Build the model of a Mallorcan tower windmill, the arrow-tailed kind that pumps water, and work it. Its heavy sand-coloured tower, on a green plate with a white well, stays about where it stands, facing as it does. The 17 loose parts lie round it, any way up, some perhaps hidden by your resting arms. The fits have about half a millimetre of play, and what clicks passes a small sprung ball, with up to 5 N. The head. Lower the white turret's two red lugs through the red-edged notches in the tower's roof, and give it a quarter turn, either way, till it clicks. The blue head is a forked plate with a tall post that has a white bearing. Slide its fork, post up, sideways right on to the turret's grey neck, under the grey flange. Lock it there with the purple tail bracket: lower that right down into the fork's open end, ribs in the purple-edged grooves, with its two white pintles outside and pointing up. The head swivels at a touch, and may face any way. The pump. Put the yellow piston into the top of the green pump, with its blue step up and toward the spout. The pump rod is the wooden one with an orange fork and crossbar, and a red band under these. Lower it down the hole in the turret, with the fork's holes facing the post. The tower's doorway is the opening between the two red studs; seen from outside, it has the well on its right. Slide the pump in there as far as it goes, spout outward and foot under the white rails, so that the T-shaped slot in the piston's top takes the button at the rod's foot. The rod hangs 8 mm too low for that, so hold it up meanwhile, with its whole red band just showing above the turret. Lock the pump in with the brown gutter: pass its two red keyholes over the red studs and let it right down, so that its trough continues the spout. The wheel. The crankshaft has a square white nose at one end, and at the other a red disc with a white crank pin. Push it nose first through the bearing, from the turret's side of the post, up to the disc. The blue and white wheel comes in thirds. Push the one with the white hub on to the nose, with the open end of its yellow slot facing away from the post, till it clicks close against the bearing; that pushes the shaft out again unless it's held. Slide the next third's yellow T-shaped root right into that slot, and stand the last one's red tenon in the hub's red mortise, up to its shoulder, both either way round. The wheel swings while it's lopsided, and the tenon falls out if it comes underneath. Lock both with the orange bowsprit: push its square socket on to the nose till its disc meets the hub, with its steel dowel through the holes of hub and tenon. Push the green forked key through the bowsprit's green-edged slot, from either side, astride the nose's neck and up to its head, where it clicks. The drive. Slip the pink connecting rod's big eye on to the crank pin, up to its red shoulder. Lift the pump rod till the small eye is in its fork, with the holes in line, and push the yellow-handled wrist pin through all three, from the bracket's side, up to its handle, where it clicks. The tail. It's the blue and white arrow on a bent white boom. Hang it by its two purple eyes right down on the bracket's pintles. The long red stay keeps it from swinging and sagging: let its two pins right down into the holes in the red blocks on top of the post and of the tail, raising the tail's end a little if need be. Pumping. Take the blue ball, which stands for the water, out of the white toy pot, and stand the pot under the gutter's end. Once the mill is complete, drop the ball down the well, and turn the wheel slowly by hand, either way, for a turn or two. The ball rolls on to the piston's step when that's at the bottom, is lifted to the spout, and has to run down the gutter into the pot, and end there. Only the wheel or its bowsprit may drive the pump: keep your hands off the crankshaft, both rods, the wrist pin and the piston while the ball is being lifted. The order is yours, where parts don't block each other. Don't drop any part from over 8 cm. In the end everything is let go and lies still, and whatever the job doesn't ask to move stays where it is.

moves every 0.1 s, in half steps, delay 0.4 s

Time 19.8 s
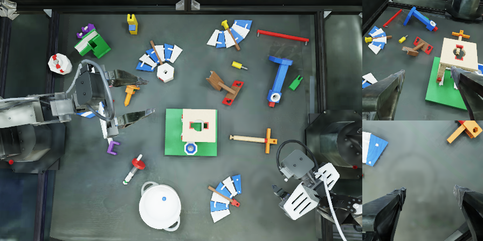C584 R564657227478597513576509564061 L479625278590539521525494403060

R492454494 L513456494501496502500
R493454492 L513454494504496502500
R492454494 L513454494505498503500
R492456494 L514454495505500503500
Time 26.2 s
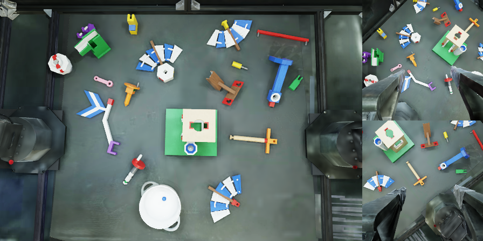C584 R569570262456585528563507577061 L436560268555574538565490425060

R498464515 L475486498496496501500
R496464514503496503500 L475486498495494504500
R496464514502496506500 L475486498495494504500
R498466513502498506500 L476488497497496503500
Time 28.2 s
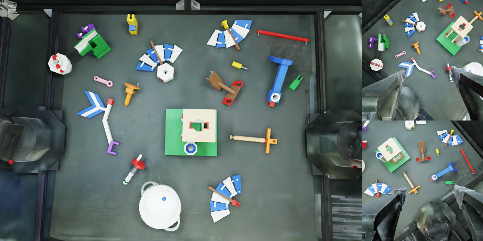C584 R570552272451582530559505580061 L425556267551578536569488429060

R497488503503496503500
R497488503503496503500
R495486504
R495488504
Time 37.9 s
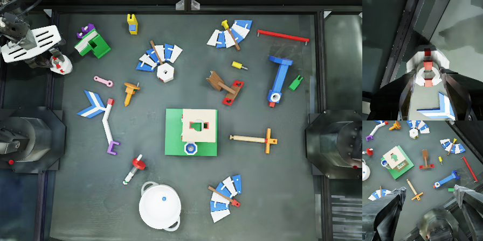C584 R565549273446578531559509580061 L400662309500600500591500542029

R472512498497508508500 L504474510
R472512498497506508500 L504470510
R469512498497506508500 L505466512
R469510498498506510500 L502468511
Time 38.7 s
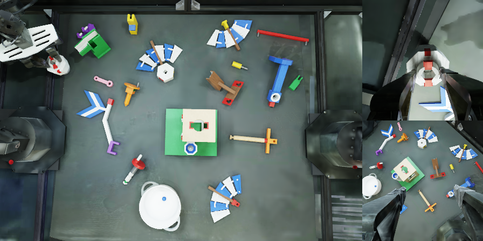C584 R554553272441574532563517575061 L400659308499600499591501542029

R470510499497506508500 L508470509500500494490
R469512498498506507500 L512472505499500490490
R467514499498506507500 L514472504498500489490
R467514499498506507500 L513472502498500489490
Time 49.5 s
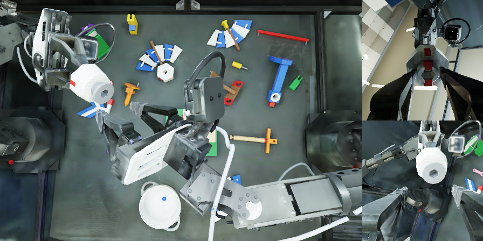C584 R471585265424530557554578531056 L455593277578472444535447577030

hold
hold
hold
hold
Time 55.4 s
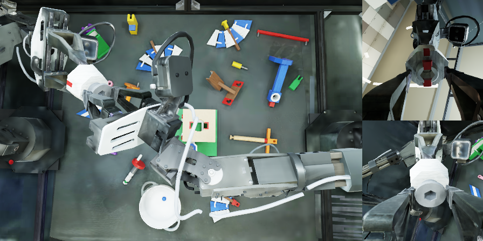C584 R462589273424529558553579531038 L455592277577470444535446576042

L478508514
L479508516
L480512517
L482512516
L482512516
L483510514
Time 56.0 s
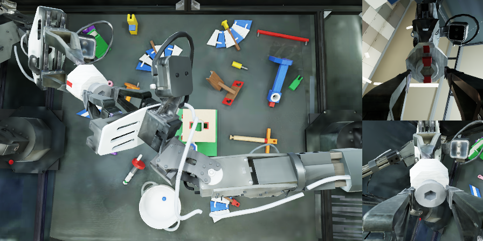C584 R462589273424529558553579531038 L453592277577470444534445576042

L483510514
L483510514
L483508514
L488506511
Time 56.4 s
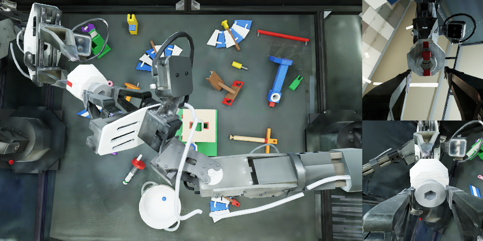C584 R462589273424529558553579531038 L450593279577470444534445576042

L492504507
L497504505
L497504505
L497502505
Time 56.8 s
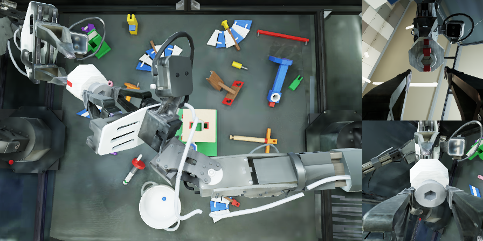C584 R462589273424529558553579531038 L448594281577470444534446577042

L498502504
hold
hold
hold
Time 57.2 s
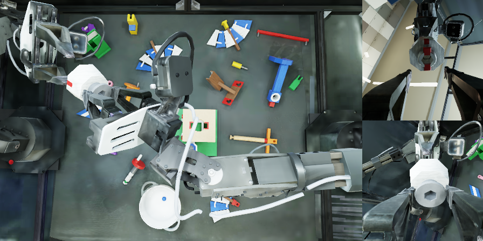C584 R462589273424529558553579531038 L447595281577470444535446577042

hold
R503504503499500498490
R511514512495506494490
R523530523491510487490
R536546535487516476490
R550562539481520469490
R561574534474520461490
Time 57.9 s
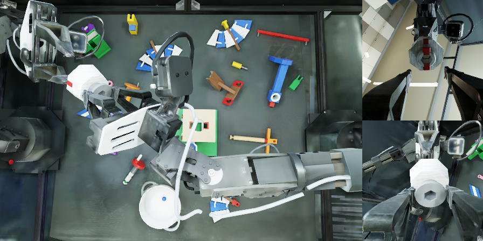C584 R462589273424530558554579530038 L447595282577470444535446576042

R570582526469518455490
R579586511465516451490
R584584493458512449490
R587576475455506449490
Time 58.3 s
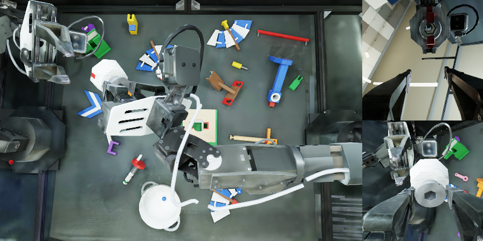C584 R470600279439549562570570515038 L447595282577470444535446576042

R586568459451500450490
R583554446448494452490
R578540437449488457490
R570526434450486464490
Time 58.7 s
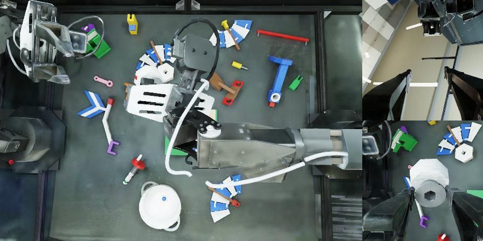C584 R485616281465578551590544495038 L447595282577470444535446576042

R559512433452484470490
R548500442459486477490
R535494451468488485490
R521492466479492491490
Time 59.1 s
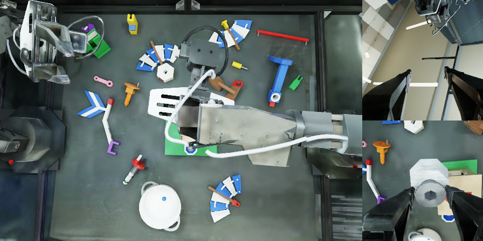C584 R499626271489597523599514491038 L447595282577470444534446576042

R510492481489496496490
R502492490494498500490
R500492494
R499492493
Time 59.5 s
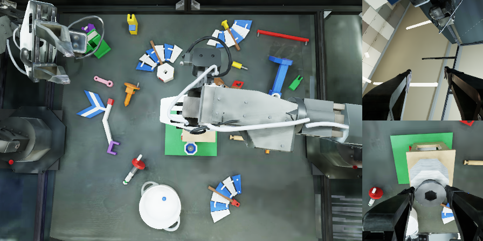C584 R506627263500600504600500497038 L447595282577470444534446576042

R498494494
R498494494
R500496497
hold
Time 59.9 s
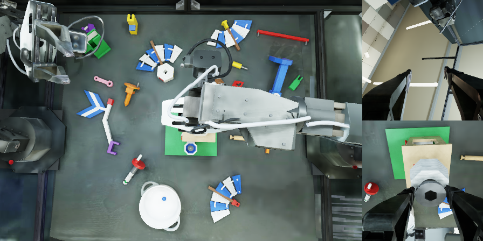C584 R507627263501600502600499497038 L447595282577470444534446576042

R500500500
R500504500
R500506500
R502510499
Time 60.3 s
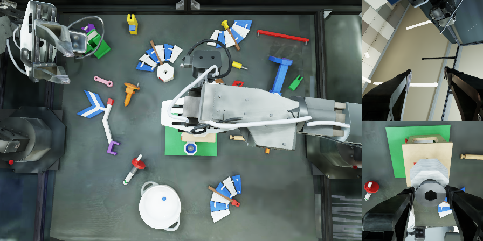C584 R507626262500600501600500497038 L447595282577470444534446576042

R504512499
R504514499
R504514499
R504514499
R504514499
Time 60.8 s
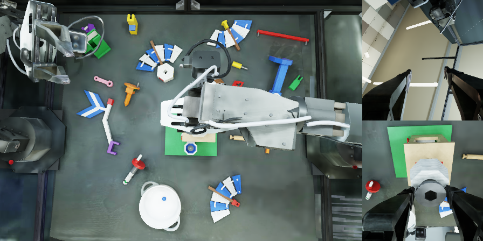C584 R506627262499600501600501498038 L447595282577470444534446576042

R504516499
R506516500
R504512499
R506508500
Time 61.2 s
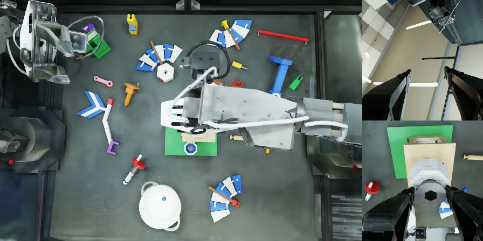C584 R506628262499600501600501498038 L447595282577470444534446576042

R507508499
R507506499
R504506499
R503504500
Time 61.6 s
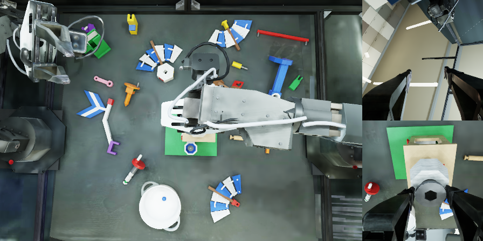C584 R506629262499600501600501498038 L447595282577470444534446576042

hold
hold
hold
hold
hold
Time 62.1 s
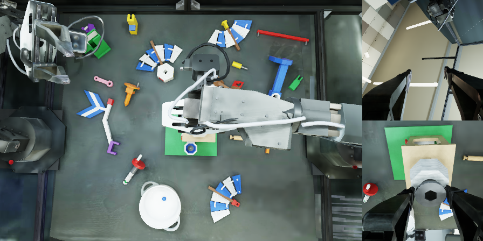C584 R507630262500600501600500498038 L447595282577470444534446576042

R500500500
R500504503500500503490
R500504503
hold
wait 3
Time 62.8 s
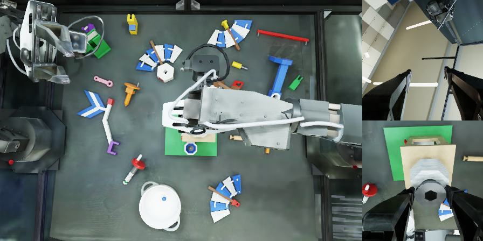C584 R507631262500600501600500497038 L447595282577470444534446576042

hold
hold
hold
hold
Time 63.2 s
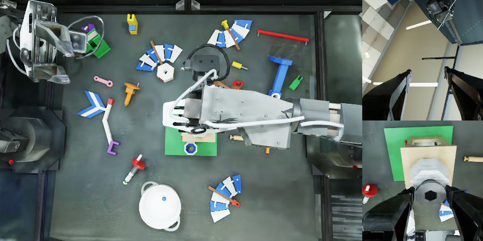C584 R507631262499600501600501497038 L447595282577470444534446576042

hold
R500504500
R501506502
R501506502
R501506502
R500508500
R500506500
R500506500
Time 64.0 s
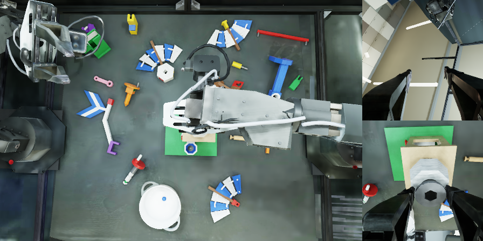C584 R507632262499600501600501498038 L447595282577470444534446576042

R501508502
R501508502
R500504500
R501504502
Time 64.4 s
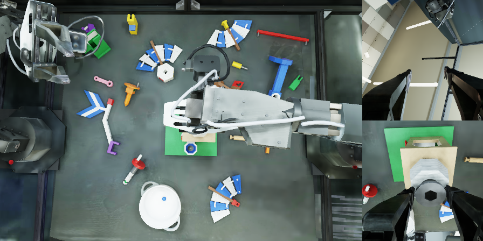C584 R507632262499600501600501498038 L447595282577470444534446576042

hold
R500506500
hold
hold
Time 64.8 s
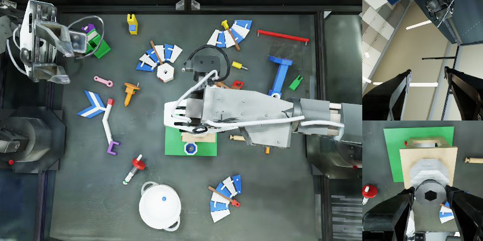C584 R507633262499600501600501498038 L447595282577470444534446576042

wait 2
R500506500
R500508500
R500510500
R500512500
R500508500
R500508500
R501510502
R501508502
R500506500
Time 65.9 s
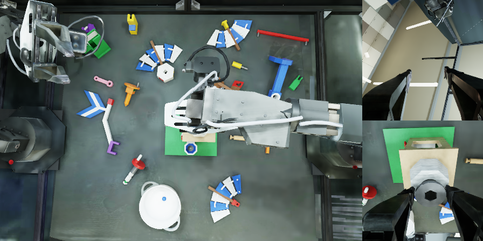C584 R507634262498600501600502498038 L447595282577470444534446576042

R502506499
R500506500
R500506500
R500504500
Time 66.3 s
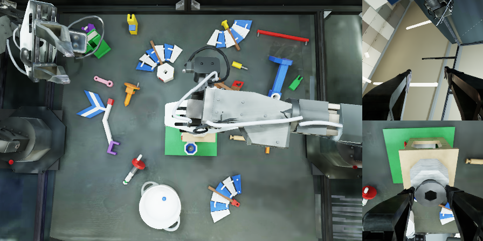C584 R507635262498600501600502498038 L447595282577470444534446576042

R501506502
R500504500
R500504500
R500504500
R501506502
hold
R500504500
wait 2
R500502500502482499490
R500502500500466500490
R500504500500458500490
R500504500500456500490
R500504500502456499490
R500504500502454499490
R500502500500454500490
R500504500500456497490
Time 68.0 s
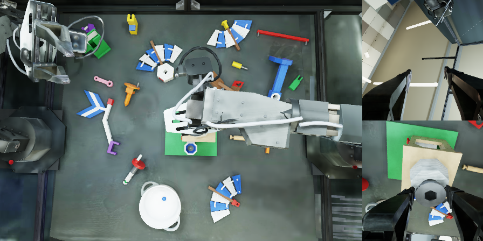C584 R507635262498600501598502521038 L447595282577470444534446576042

R498504501502456499490
R499504498502454499490
R500502500500454500490
R500504500499456498490
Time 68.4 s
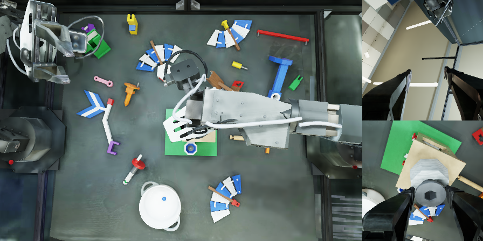C584 R507635262497600500588502548038 L447595282577470444534446576042

R500504500500456497490
R499504498499456498490
R499504498499456498490
R500502500500456500490
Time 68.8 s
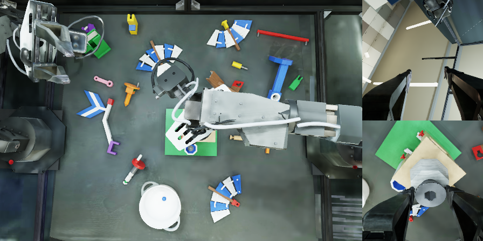C584 R507635262497600500573502568038 L447595282577470444534446576042

R500502500500456500490
R499502498500456500490
R500502497500456497490
R500502500500456497490
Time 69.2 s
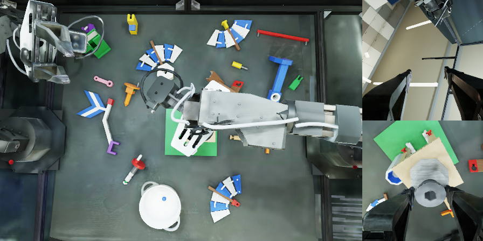C584 R507635262498600499551502586038 L447595282577470444534446576042

R500502500502454499490
R500502500500454500490
R500502500500472500490
R500502500500488500490
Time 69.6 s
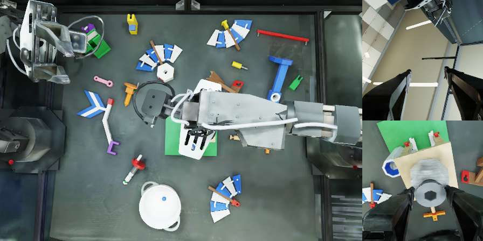C584 R507635262498600499525502597038 L447595282577470444534446576042

hold
hold
hold
hold
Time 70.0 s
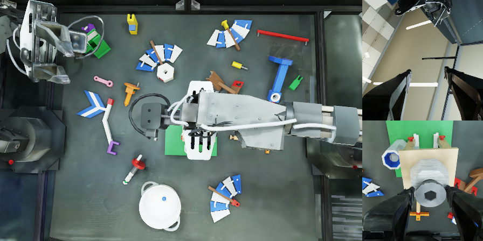C584 R507635262499600498503502600038 L447595282577470444534446576042

R500502500500500500515
R500502500500500500515
R500502500500500500513
hold
R499498496
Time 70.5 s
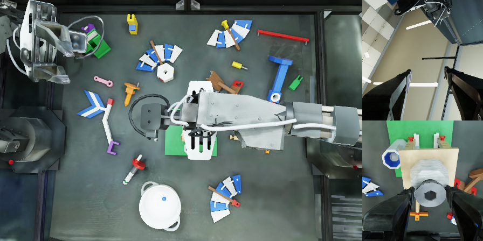C584 R507635262499600499502501600039 L447595282577470444534446576042

R497498497
R499498496
R499486496
R499474498
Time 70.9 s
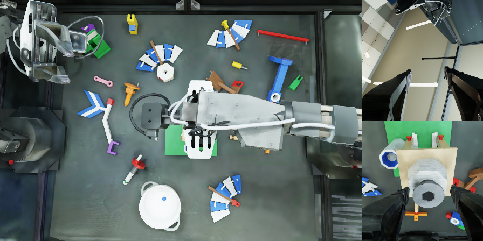C584 R507635262499600499503501600052 L447595282577470444534446576042

R497470497
R496462498
R494456500
R495452497
R495450497
R496460498
R494472500
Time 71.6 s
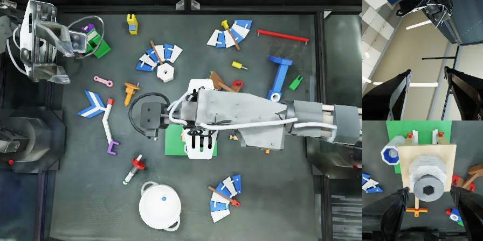C584 R507632262501600499503501600052 L447595282577470444534446576042

R494480500
R495482497
R496484498
R496486498
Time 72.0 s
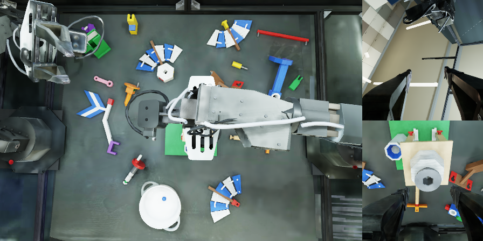C584 R507627262501600499503501600052 L447595282577470444534446576042

R497488497
R497490500
R500490500
R500494500
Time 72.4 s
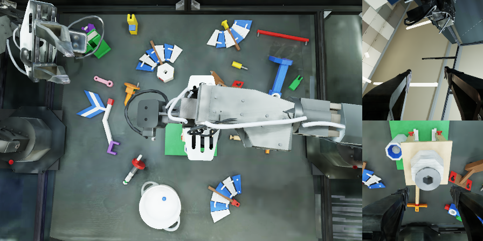C584 R507627262501600499502501600052 L447595282577470444534446576042

R499494498
R500496500
hold
hold
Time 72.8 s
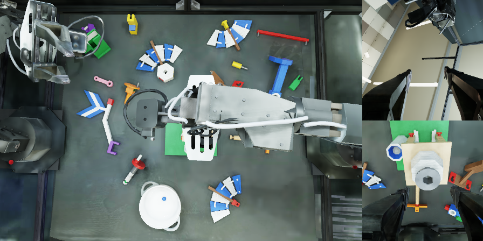C584 R507626262500600499502501600052 L447595282577470444534446576042

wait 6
L503514513514500509500
L505530527527500519500
L506540537534498526500
L507544542536496527500
L507546542538498528500
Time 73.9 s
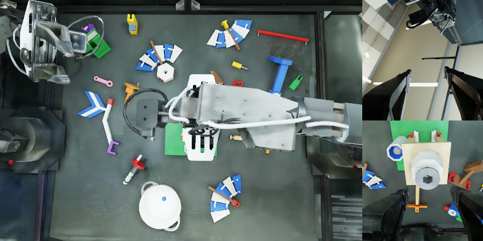C584 R507625262499600499502501600052 L447595282577472444535445576042

L507546542538498528500
L507546542538498528500
L506546543538498528500
L507546544539496530500
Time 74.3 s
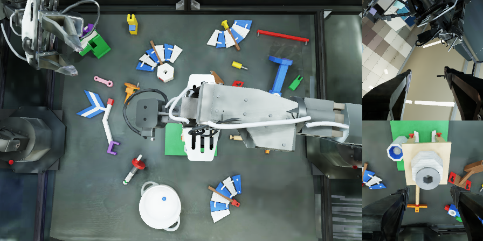C584 R507625262499600499502501600052 L449603289581498441544436563042

L507546544539496530500
L507544542539498530500
L507544539539500530500
L510544539538500528500
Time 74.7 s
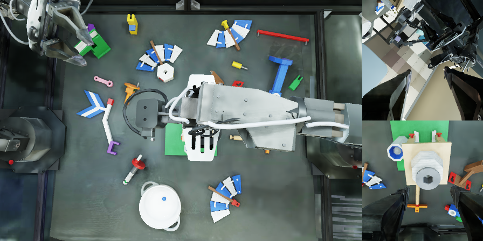C584 R507625262499600499502501600052 L449610296580525445555432549042

L509544540538500528500
L509542540539498530500
L508542543539498530500
L508540543541498528500
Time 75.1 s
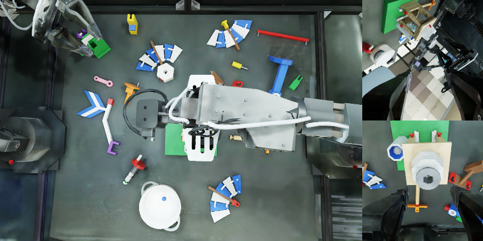C584 R507625262499600499502501600052 L450617303575547453565433537042

L508538543541500528500
L507538544541498528500
L507538544541500528500
L508536546541500528500
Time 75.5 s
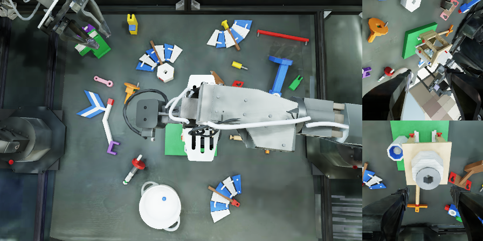C584 R507625262499600499502501600052 L451626310564570468577440522042

L508538549542498530500
L509536547543500529500
L508534549542500527500
L508534549542500527500
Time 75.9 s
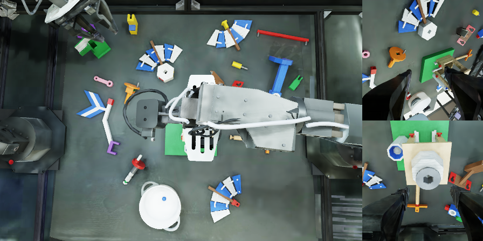C584 R507625262499600499502501600052 L451633317550585486586451510042

L506536550543500529500
L506536550543502529500
L507538547542502530500
L504524529528502520500
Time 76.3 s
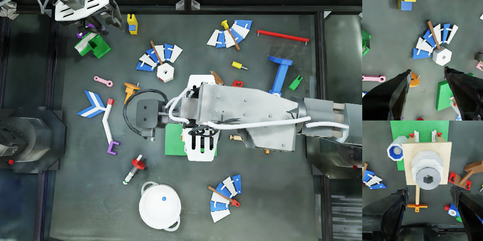C584 R507625262499600499502501600052 L452639323537593504593463503042

L502520527526504517500
L499524530524502519500
L502524530526502520500
L504514517519504513500
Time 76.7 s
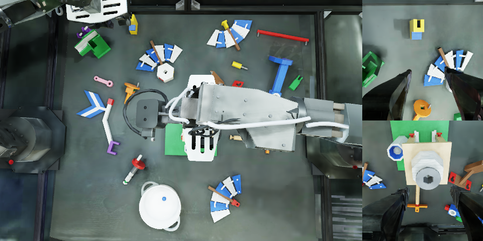C584 R507625262499600499502501600052 L454645331520594527598480498042

L503508516516504510500
L502508517516502510500
L502512517515502511500
L505512514515504511500
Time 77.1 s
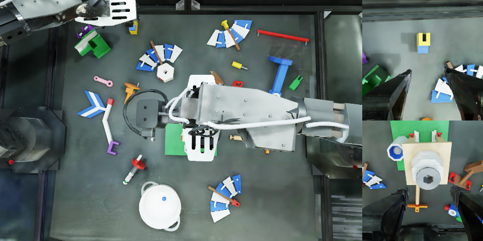C584 R507625262499600499502501600052 L454649335511592538599490497042

L505508514516504510500
L505508514516504510500
L504506510512504508500
L502502506507504505500
